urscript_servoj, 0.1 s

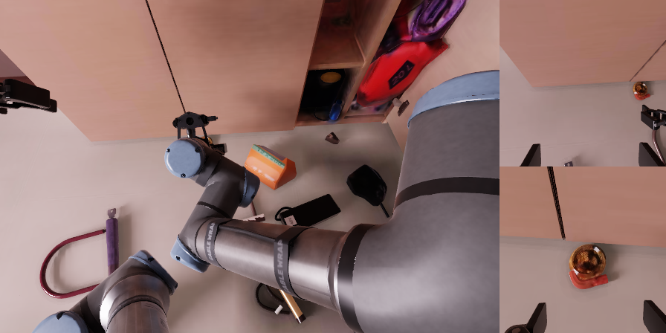R joints -23 -116 -110 -24 61 52, 490 149 82, 56 9 -82, 16 -99 1, 87. L joints -44 -53 -111 -86 69 41, 373 384 408, 47 -2 -88, 1 -100 3, 88. Camera 72 -8 754, 48 2 -88, 1 -100 -1
servoj([-0.4013, -2.0163, -1.9213, -0.4238, 1.0682, 0.9082]) # right
rq_move(2) # right
servoj([-0.7751, -0.9192, -1.9441, -1.5026, 1.2118, 0.7084]) # left
rq_move(0) # left

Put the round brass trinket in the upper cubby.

servoj([-0.3903, -2.0317, -1.9179, -0.4115, 1.0633, 0.9168]) # right
rq_move(0) # right
